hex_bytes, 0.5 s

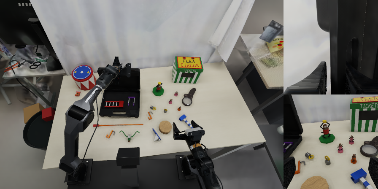R 228 763 301, -19 27 94, 98 10 17, 99. L -146 721 652, 2 71 71, -2 71 -71, 21. Camera 950, 0 84 54, 100 0 0

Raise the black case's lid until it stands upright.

8008008008008008000008038098048057FF7F8CBC
